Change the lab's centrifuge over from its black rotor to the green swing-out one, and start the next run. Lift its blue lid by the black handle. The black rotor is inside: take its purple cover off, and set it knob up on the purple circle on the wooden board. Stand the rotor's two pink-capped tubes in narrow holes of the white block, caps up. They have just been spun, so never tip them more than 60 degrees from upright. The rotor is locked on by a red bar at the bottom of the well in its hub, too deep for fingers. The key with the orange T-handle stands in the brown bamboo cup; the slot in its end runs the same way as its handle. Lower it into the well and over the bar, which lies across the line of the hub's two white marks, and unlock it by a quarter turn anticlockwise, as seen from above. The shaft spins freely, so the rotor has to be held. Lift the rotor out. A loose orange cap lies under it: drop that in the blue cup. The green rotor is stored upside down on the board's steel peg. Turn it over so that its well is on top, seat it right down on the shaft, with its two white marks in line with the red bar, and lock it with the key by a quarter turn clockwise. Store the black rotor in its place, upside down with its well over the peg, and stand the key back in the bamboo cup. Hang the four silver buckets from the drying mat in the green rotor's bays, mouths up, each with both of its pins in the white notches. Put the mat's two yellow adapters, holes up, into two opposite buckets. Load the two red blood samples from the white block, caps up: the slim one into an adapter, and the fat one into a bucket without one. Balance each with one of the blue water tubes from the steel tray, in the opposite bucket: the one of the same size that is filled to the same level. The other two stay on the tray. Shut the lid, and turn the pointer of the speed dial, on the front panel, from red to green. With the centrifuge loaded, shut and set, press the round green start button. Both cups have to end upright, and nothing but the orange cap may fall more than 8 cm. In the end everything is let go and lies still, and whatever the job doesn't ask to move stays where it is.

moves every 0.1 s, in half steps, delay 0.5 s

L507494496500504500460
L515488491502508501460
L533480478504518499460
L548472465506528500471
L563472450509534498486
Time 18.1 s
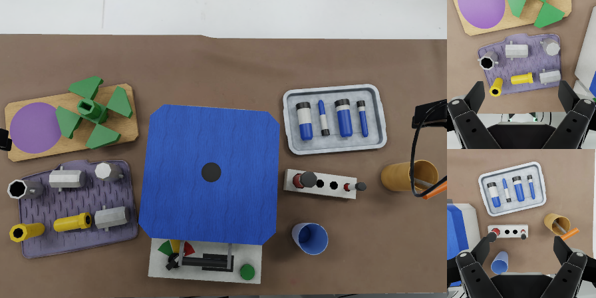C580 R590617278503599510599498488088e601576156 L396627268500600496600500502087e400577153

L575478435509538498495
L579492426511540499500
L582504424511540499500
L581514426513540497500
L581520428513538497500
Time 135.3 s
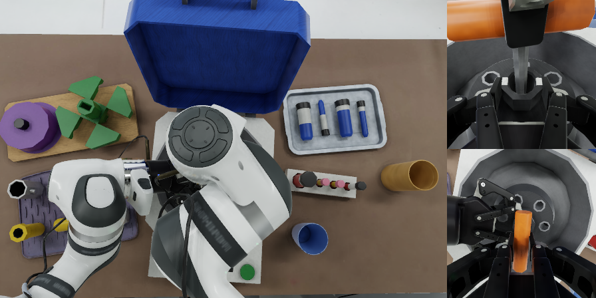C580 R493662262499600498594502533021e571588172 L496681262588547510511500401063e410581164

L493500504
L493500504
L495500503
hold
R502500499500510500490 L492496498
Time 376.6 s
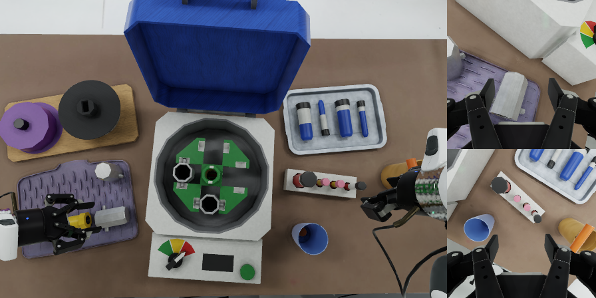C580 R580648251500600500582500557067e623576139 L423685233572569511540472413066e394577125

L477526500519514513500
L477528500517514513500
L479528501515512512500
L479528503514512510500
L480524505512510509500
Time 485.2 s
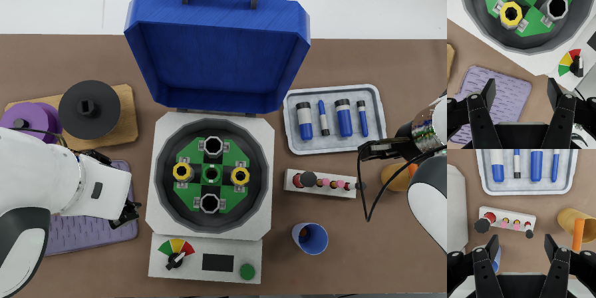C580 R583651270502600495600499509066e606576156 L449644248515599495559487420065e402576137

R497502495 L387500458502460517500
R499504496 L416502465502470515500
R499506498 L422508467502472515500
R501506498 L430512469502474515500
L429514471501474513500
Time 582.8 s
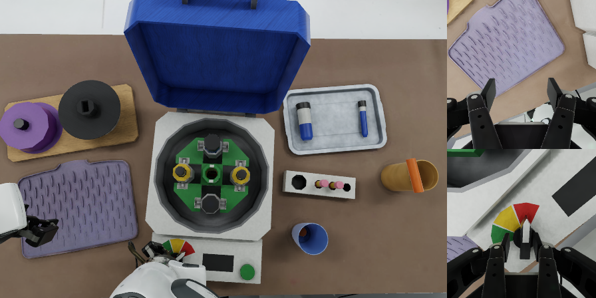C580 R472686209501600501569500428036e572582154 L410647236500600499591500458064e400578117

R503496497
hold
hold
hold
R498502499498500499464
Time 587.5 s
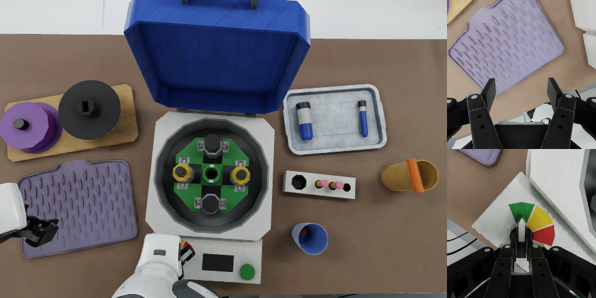C580 R473685208500600500574500567015e573581155 L410647236500600499591500458064e400578117

R502494507
R503494503
R502496501
R502498499
R502498499
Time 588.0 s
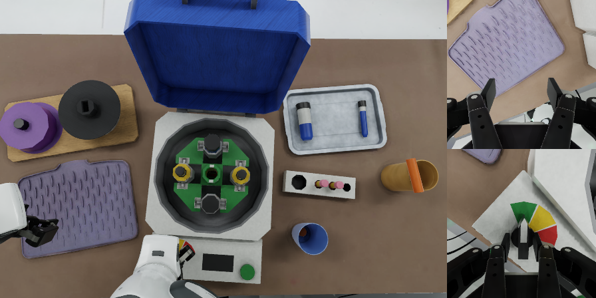C580 R472686207501600500574500568036e573582155 L410647236500600499591500458064e400578117

R502488499 L505488503504504499477
R503478497 L511478507506508500477
R507452498 L526452519515516500478
R513428499 L542430530523522500493
R531406506 L563412543531528502500
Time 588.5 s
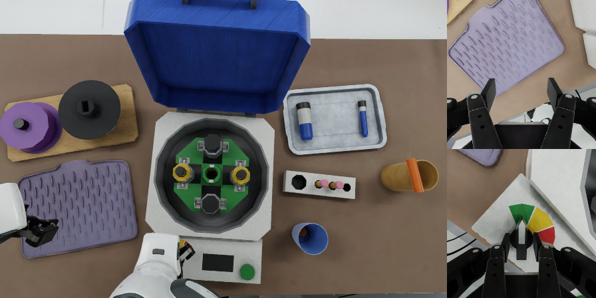C580 R472685208500600500574500567036e573582155 L410647236500600499591500458064e399578117

R549392511 L580404556536534503500
R564404517501502502500 L582414559534532505500
R572420519 L576428557531530506500
R568444516 L561446551525524507500
R575460515500498500540 L556454556525522509500
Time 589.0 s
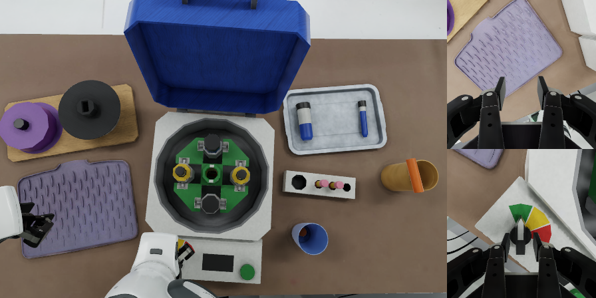C580 R473678209501600499574500567036e575581154 L415639240501600508586503450041e399578116

R581468515500498500540 L557456560524522510500
R568480510500498500540 L542470552518518509500
R576476512501498502538 L547470556518518509500
R582474511501498502526 L551470565520518511500
R593470514501496502514 L559466573522520512500
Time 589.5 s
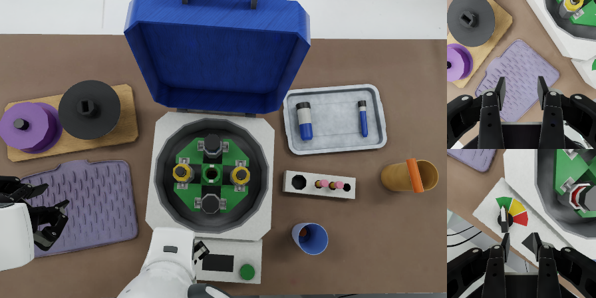C580 R482663214500600500577500564037e583578152 L430624248503596526576515437041e399578115

R601468516 L566464577523522514500
R603468517499498502500 L570466578523522514500
R603470517 L572466581523522514500
R601474516 L572466581523522514500
R599476516 L571466583523522514500
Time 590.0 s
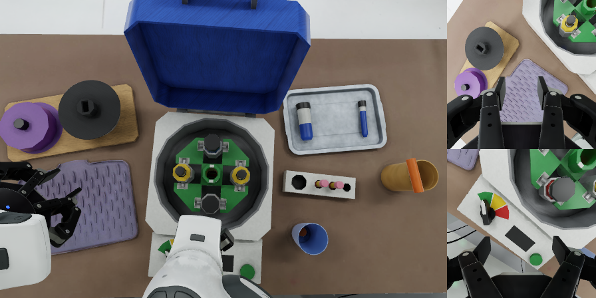C580 R493658219501600500578499563087e590576150 L438616254503592539568526431041e399578117

R599480516501498502500 L571466583523522514500
R600480514 L573468583523520514500
R600482514 L575470586523520514500
R600482514 L577470586525520515500
R598482513501498502500 L576472588525520517500
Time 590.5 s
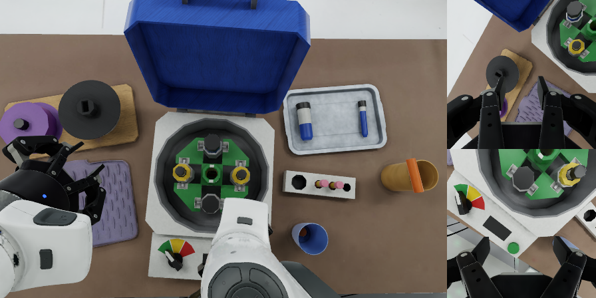C580 R510651226501600499579499562087e599575148 L450608264503585552556542428042e401577123

R597484515 L576472588525520517500
R595486515 L576474588523520516500
R595488515499496504500 L576474590523518516500
R595490515499498504500 L575476592525518517500
R595490515 L576478595525518517500
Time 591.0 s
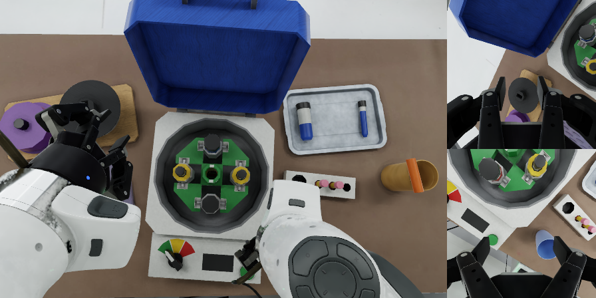C580 R527647233501600500580499560087e606574145 L462601275503577564543557430042e404576131

R595492515 L576480596525516515500
R593492514 L574482598523514514500
R593496514501496502500 L573484600524514512500
R592498514 L572486602524514512500
R592500514501498502500 L572490604526514513500
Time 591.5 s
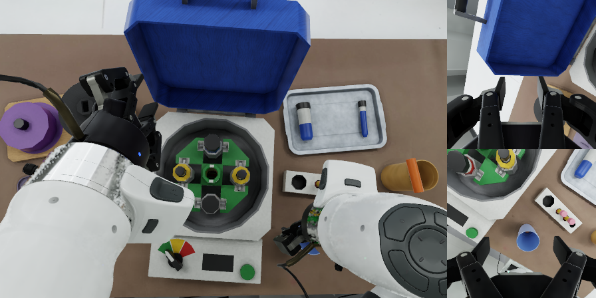C580 R545643240501600499581500558087e612574142 L475594288503565576526573436042e408577142

R589504515 L572492604524512512500
R563504504 L559500582517510507500
R555510502 L556502577515508504500
R549514501 L551504573515508504500
R548516500 L548502570515508504500
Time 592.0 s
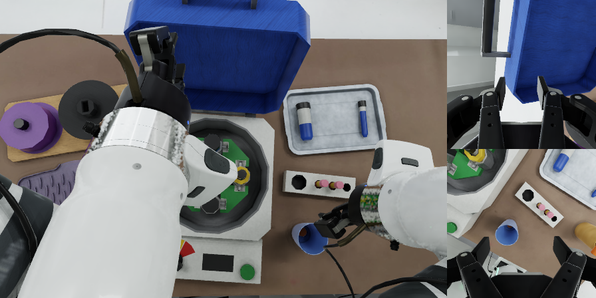C580 R561641246501600499582499557087e616575141 L483590301502555584512583445042e411578153

R536514497501496504500 L541506556512506501500
R528518495503496505500 L538510553510506501500
R522520495503496503500 L535510548508504500500
R520522495503494503500 L531510546509504498500
R518522496503494503500 L530512545507504498500
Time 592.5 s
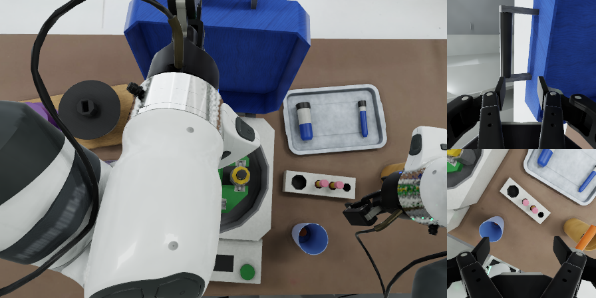C580 R572642250502600499583499556087e617575141 L490589312502546589502589454042e414582164

R518522496505494505500 L528512543507504498500
R515520498505494505500 L526514542506504500500
R515520498505494505500 L526514542506504500500
R514518495503494505500 L527514540506504500500
R510516494503494503500 L526512534506504500500
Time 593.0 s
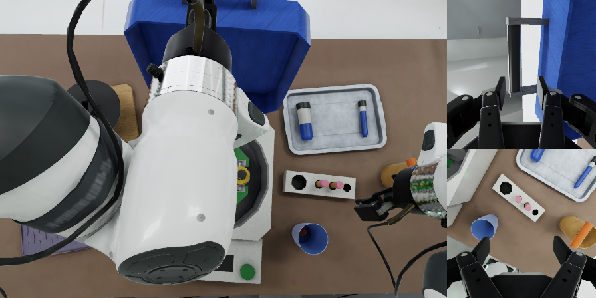C580 R577644251502600498584499555087e618575141 L493589317503543590499590457042e416585170

R504512493505494503500 L523512529505504497500
R502510494505492503500 L521512524
R500510492505492503500 L517512521
R500508492505494505500 L517512521
R498508491503494505500 L517514521
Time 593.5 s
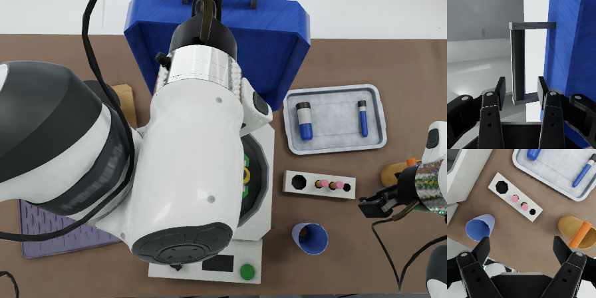C580 R580646252502600498584500555087e618575141 L494589320503541591497591459042e417587173

R501506490503494505500 L516514519
R501504490 L511510513
R500500492 L506504508
R501498496
L499494498
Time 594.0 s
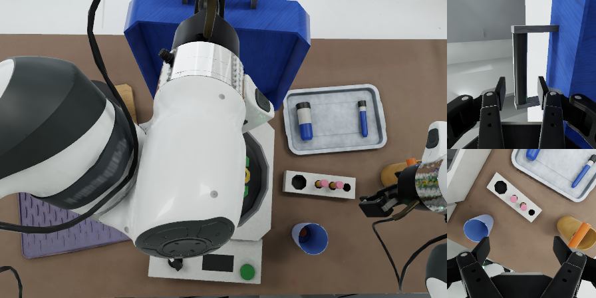C580 R580647252501600499583500556087e619575140 L496590322504540592497592460042e418588175

L497496495
R499502504 L497498495
R499502504 L495500495
R499502504 L495502495
R499502504 L495502495
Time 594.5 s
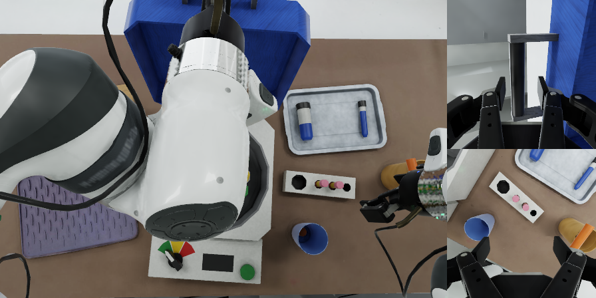C580 R580647251499600500582501558087e621576138 L497591324505539592498592461042e419589177

R499502504 L495502495
R499502504 L495502495
R499502504 L495502495
R499502504 L495502495
R499502504 L495502495
R499502504 L495502495
R499502504 L495500495
R499500504 L497500495
R499500504 L497498497
R499498504
R499496504
R499496502
R499494502
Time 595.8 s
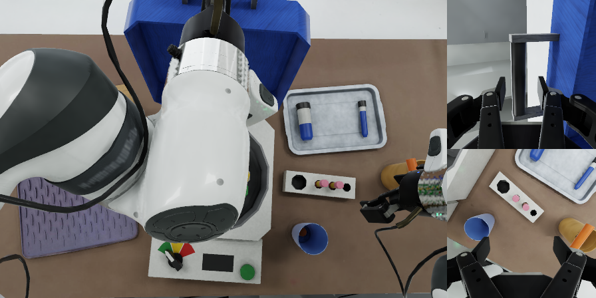C580 R580648251499600500582501558087e621576138 L497591324505539592498592461042e419589177

R499496502
hold
hold
hold
hold
L500504508
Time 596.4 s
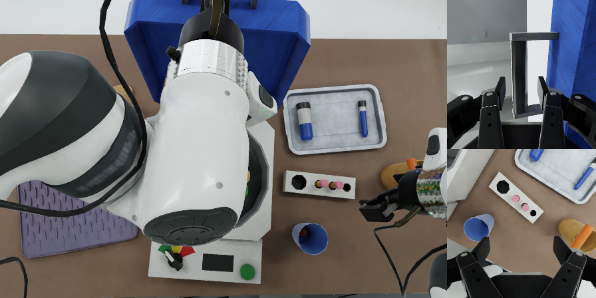C580 R580647251500600500582500558087e621576139 L497590323505539592498592461042e419589176

L500508516
L502508517
L505510522
L508512525
L511514530
L512512534
L513510537
L514506535
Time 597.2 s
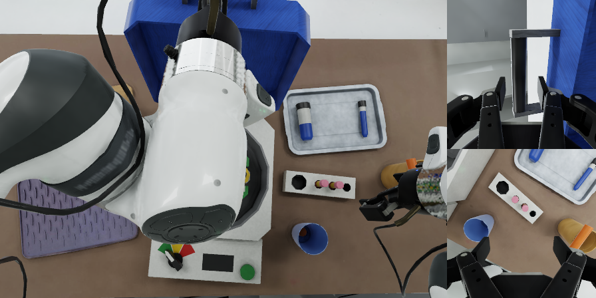C580 R580647251500600500582500558087e620576139 L496591324504539592498592461042e419589177

L515502531
L514500526
L515496522
L515496521
L515496521
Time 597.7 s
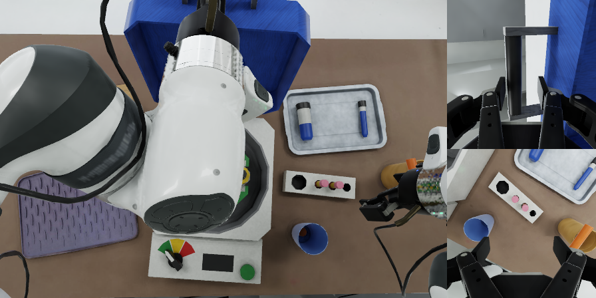C580 R580647251500600500582500558087e620576139 L495593326504540591498592460042e419590178

L514498518
L515496514
L513494507
L508492502
L505494497
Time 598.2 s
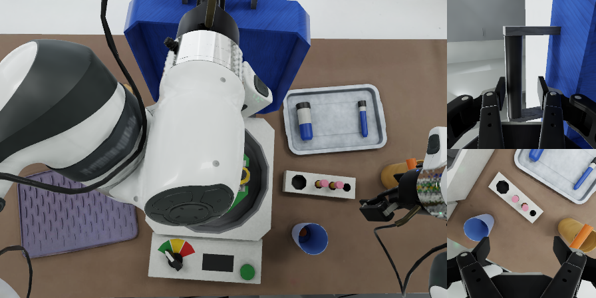C580 R580647251500600500582500558087e620576139 L495594328504540592499592460042e420591180

L499496496
L497498495
L497500495
L497502497
L497502497
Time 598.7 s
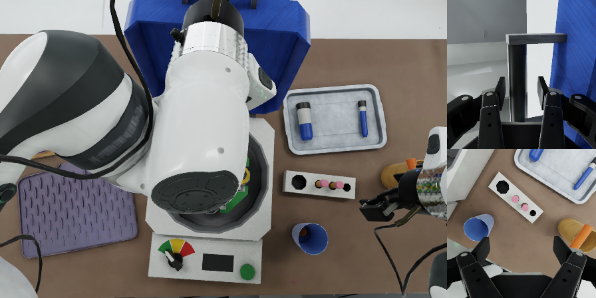C580 R580647251500600500582500558087e620576139 L497593330505539592498592461042e421593182

L497502497
L497502497
L497502497
L497502497
L497502497
L497502497
L497502497
L497502497
L497500497
L497500497
L497498497502498501460
L497498497502498501460
L497498497500498500460
L497500495500498500474
L497508497498498499480
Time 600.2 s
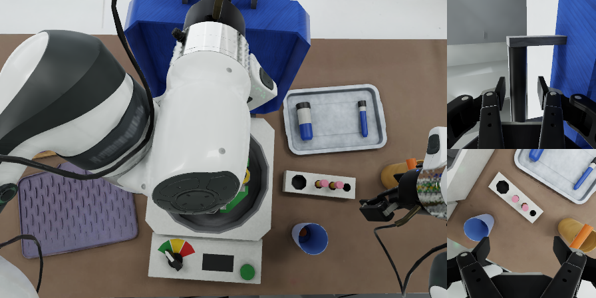C580 R580647251500600500582500558087e620576139 L498593330505539592498592461041e421593182

L497508497498498499480
L497508497498498499480
L497508497
L497508497
L497508497
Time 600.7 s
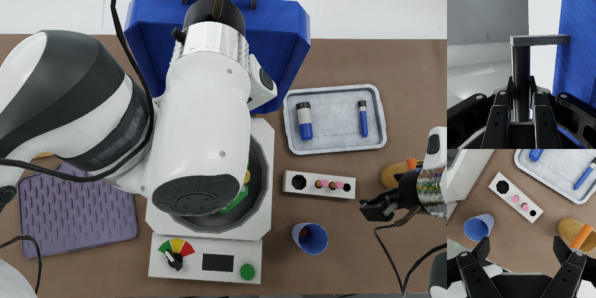C580 R580647251500600500582500558087e620576139 L497592330505538592497592462020e421592181

L497508497
L497508497
L497508497
L497508497
L497508497
L497508497
L497508497
L497508497
L497508497
L496506491
L496504484496498499490
L495500464492498500490
L493498447490498499490
L491494423485498500490
L492494405482498499490
L491496392479498501490
L491498386479500501490
L491502386479500501490
L491506386480502499490
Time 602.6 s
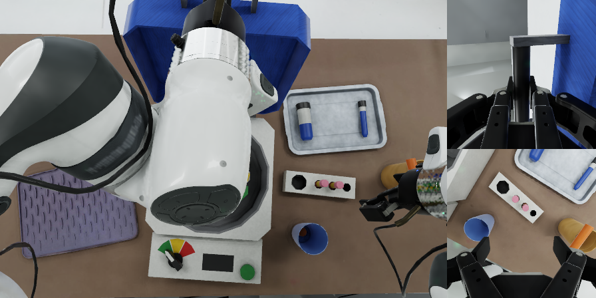C580 R580647251500600500582500557087e620576139 L497591325505540592497592460020e419590178

L490510388480502499490
L490512390480502499490
L492518390479500501490
L491520392479500501490
L491524394479500501490
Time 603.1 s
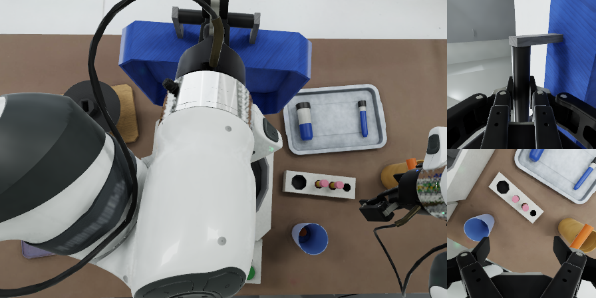C580 R580647251500600500582500557087e620576139 L496589307504548587497587452020e416583165

L491528394480502499490
L490532396480502499490
L492534397480502499490
L492538397479502501490
L492542399477502500490
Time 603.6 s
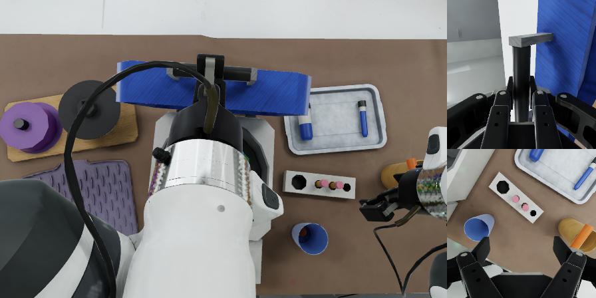C580 R580647251500600500582500557087e620576139 L495592287503558582497582442020e412578149

L491546400477502500490
L492548403479502501490
L491552407480502499490
L491554407480502499490
L492558411478502498490
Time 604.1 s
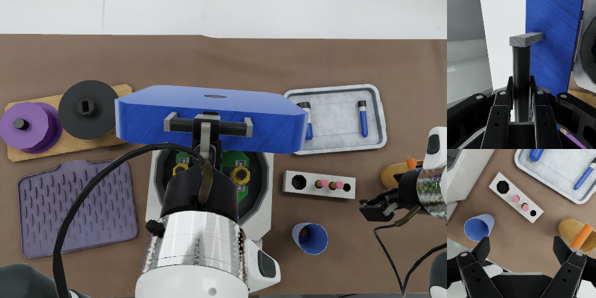C580 R580647251500600500582500557087e620576139 L494598269503565576497576435020e409576136

L492560413478502498490
L493562417478502498490
L492564421480502499490
L493566424480502499490
L492568428480502499490
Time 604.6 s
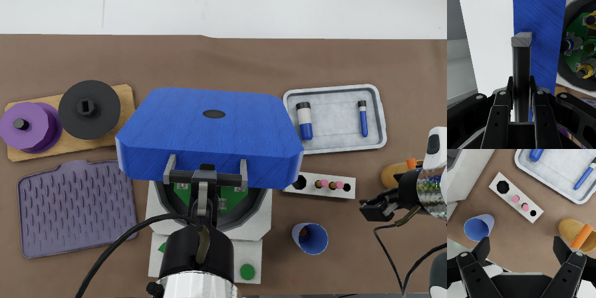C580 R580647251500600500582500557087e620576139 L494607252502573569496569428020e406577126

L494570430480502499490
L494570434480502497490
L493572438480502497490
L494572443480502497490
L495572449482502497490
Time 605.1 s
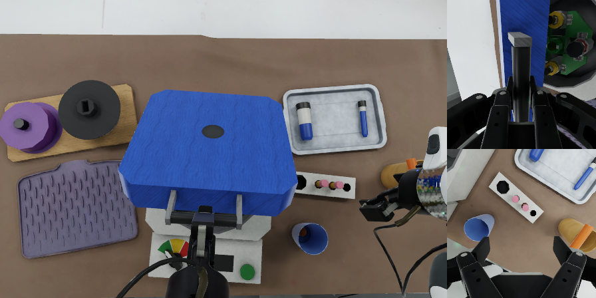C580 R580647251500600500582500557087e620576139 L493619239501579562496562421020e403578119

L494570453482502497490
L495570457485502496490
L494570461485502496490
L495570465485502496490
L494568467485502496490
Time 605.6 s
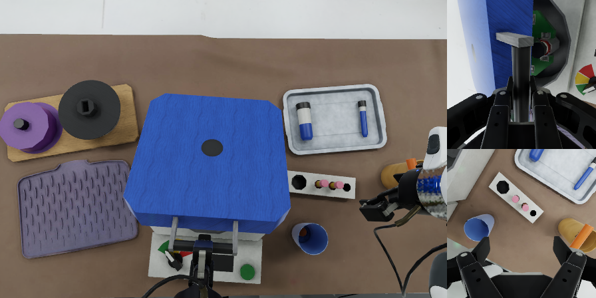C580 R580647251500600500582500557087e620576139 L492634226501585552495552415020e400578115

L495568472485502496490
L495568474485500496490
L494548482486500498490
L496544484486498498490
L495538486487498501490
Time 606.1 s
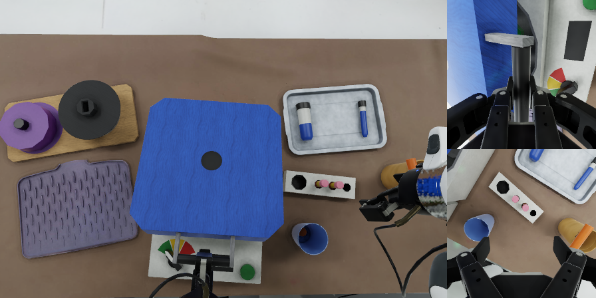C580 R580647251500600500582500557087e620576139 L492651218500590543495543410020e398579115

L495536488487498501490
L494528490488498499490
L494526490488498499490
L496522493490498499490
L496518493490498499490
